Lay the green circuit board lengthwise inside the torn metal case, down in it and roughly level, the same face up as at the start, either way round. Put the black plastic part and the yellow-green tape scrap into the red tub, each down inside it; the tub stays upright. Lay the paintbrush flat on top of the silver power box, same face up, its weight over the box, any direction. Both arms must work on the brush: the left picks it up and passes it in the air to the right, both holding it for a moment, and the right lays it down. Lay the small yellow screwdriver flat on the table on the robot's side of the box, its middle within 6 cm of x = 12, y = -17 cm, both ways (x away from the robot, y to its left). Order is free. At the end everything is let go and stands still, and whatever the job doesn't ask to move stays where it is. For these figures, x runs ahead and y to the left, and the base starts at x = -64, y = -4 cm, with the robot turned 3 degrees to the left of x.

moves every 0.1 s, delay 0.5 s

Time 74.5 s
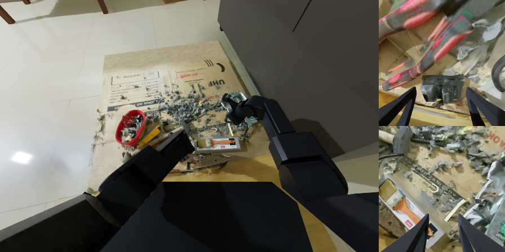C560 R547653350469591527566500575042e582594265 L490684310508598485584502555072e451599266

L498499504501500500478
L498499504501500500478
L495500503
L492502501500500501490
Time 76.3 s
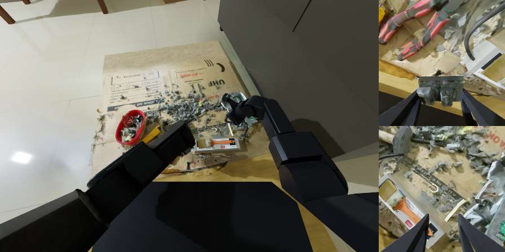C560 R547653350469591527566500575042e582594265 L493667312511598484583499556054e444597269

hold
hold
hold
L495499502501505501490
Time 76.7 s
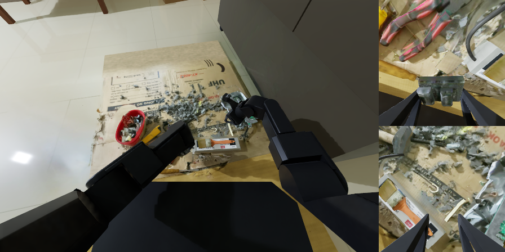C560 R547653350469591527566500575042e582594265 L492667311510598485584500555054e444597269

L490497504501510501490
L482495508502515502490
L478491515504518502490
L479490515504519502490
L480492512503519502490
L480493511503519502490
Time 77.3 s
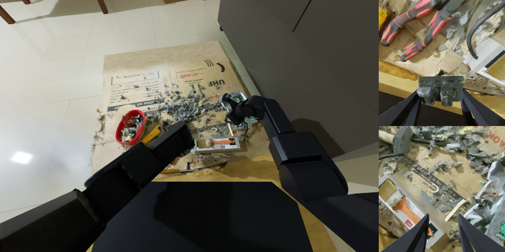C560 R547653350469591527566500575042e582594265 L491667310510598484586500551053e442596269

L480492512503519503490
L479491512503519503490
L481491513503519502490
L480491512503519501490e479478514
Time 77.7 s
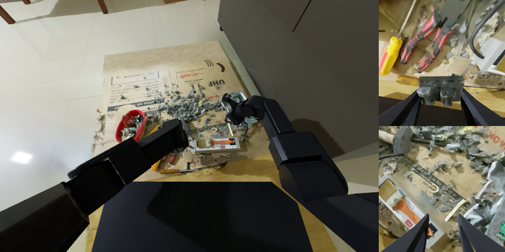C560 R547653350469591527566500575042e582594265 L484664314504599485596500527053e434591274

L479492512503519502490e480477515
L477490513503519503490
L480491513503519502490
L481493511503519502490
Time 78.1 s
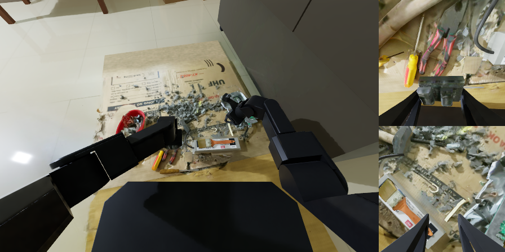C560 R547653350469591527566500575042e582594265 L477662317498599487600501499053e426585278

L479492512503518502490
L479492512503518502490
L479491513503518502490
L480491512503519502490e487478509
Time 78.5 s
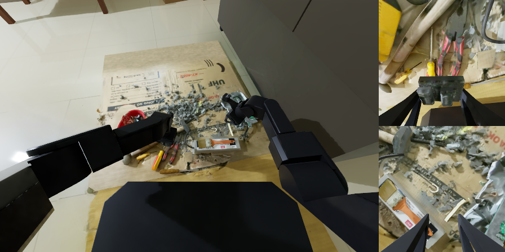C560 R547653350469591527566500575042e582594265 L469659321494599491596503471053e418578282

L480491513503519502490e487478509
L479491513503519502490
L479492513503518502490
L477494511503517502490
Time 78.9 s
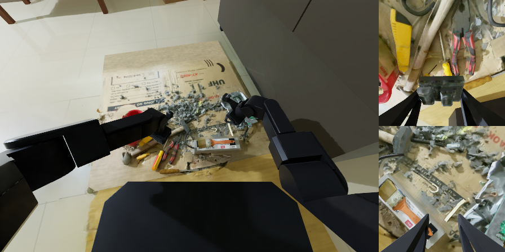C560 R547653350469591527566500575042e582594265 L462656324491599496584506446053e412571285

L477495513503517502490
L475498513503517503490
L474500515503517503490
L473502514502517503490
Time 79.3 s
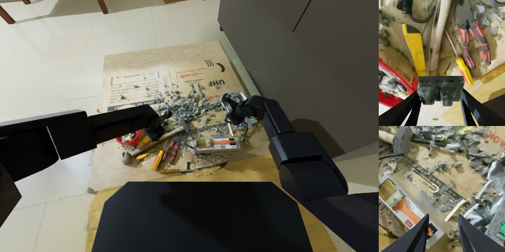C560 R547653350469591527566500575042e582594265 L456653328489599502564508424053e407563287

L472502514503516503490
L472501514503516503490
L472501513502516503490
L473501514502516503490
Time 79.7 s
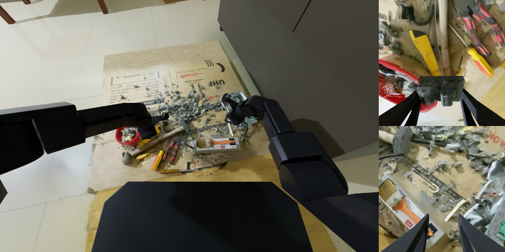C560 R547653350469591527566500575042e582594265 L449652331490599508540512409053e404557289

L473501515503517503490
L473501514503517503490
L473501513502516503490
L473500513502516503490
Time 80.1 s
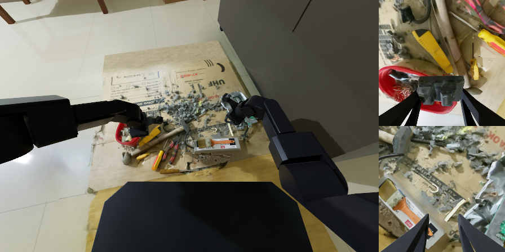C560 R547653350469591527566500575042e582594265 L442653334492599514513515402053e403552291

L473500513502517503490
L475504513502515503490
L476509513502512503490
L484522514502507503490
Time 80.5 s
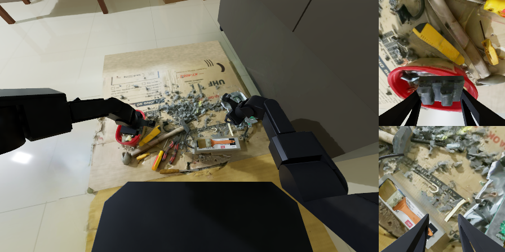C560 R547653350469591527566500575042e582594265 L434654338495598519485518403053e403548293

L490529514501502502490
L502529511
L503528506
L499522508
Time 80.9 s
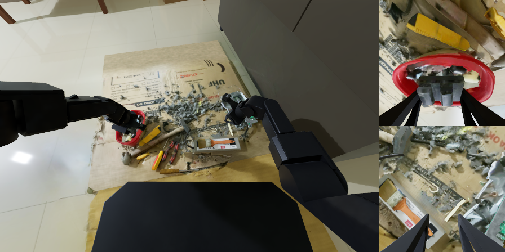C560 R547653350469591527566500575042e582594265 L426655342499598522461520410053e404546295

L497518509
L500516506
L502513505
L502511505
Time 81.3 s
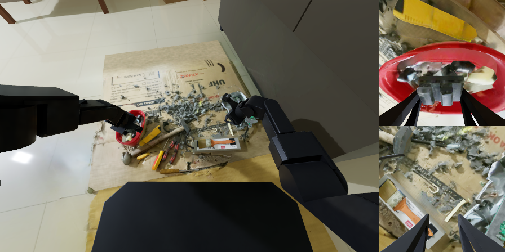C560 R547653350469591527566500575042e582594265 L422664345499597523457520412053e411551297

L503510505
L503510505
L504510504
L503510504
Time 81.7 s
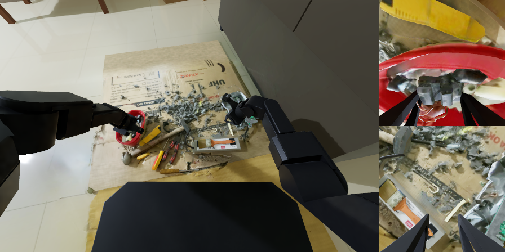C560 R547653350469591527566500575042e582594265 L421670347498597523458520412053e417557298

L503508503
L503505502
L504502502
L505502502
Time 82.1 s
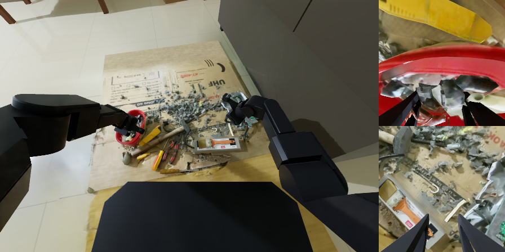C560 R547653350469591527566500575042e582594265 L420673348498597523458520412053e421560298

L505502502
L505502502
L505502501
L503502500
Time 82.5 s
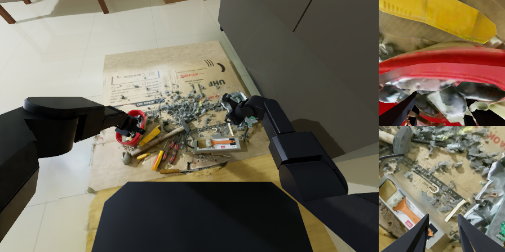C560 R547653350469591527566500575042e582594265 L420675349497597523458520412053e424562298

hold
hold
hold
hold
hold
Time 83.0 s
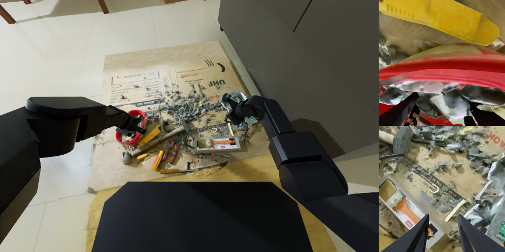C560 R547653350469591527566500575042e582594265 L421675349497597524457520412053e425562298

hold
hold
L501501500500500500514
L500501500500500500512
L500501500500500500511
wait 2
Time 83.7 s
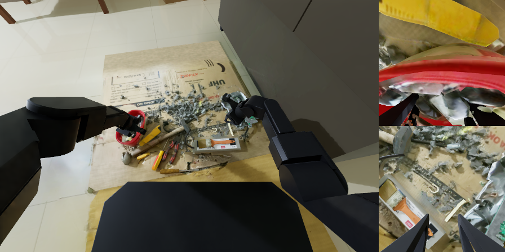C560 R547653350469591527566500575042e582594265 L421675349497597524457520412053e425562298

hold
L497498502501500500500
L494495505
L494483501
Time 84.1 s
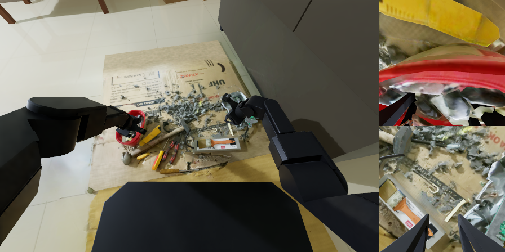C560 R547653350469591527566500575042e582594265 L421675349497597524457520412063e425562298

L494471498501499501500
L498456496
L499450493501499497500
L510456487501498495500
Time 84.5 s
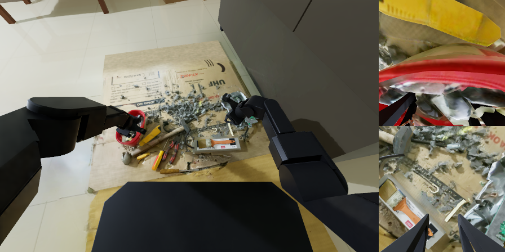C560 R547653350469591527566500575042e582594265 L421675349498597524457521412064e424561298

L517463485500496493500
L521480479499491491493
L519490477499486490493
L516498474499484490490
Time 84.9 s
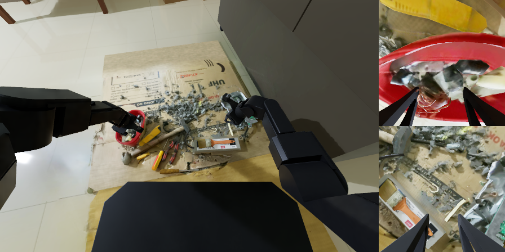C560 R547653350469591527566500575042e582594265 L419665348493597524456519412064e414553298

L514504468498483491495
L513504468497483491492
L514503472498483491494
L512503476499482491492
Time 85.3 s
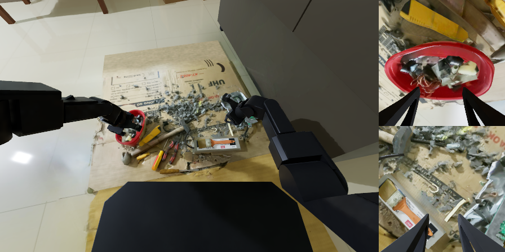C560 R547653350469591527566500575042e582594265 L423655341497597523466520408059e402545293

L511504475498482491495
L509505475498482492492
L508503479499484493494e487512476
L505500487500490495500e489508482
